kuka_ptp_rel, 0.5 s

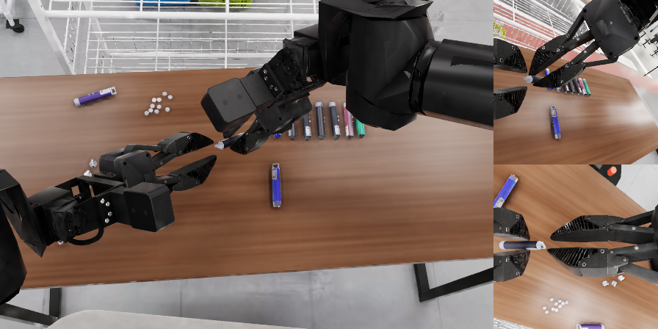R joints -89 -34 114 -92 -28 14 48, 463 -45 127, -4 37 -93, 87 46 15, 13. L joints -41 55 -78 -119 10 20 -7, 439 -6 144, 47 -73 -49, -80 -13 -58, 19. Camera 145 -10 901, 34 -6 -94, -6 -100 5

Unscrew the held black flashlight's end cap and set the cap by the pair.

R: PTP_REL {A1 0.00, A2 -0.07, A3 -0.01, A4 -0.08, A5 -0.04, A6 0.10, A7 -0.06}
R: GRIP(0.0)
L: PTP_REL {A1 -0.11, A2 -2.47, A3 -0.07, A4 1.70, A5 0.17, A6 1.23, A7 0.10}
L: GRIP(17.2)
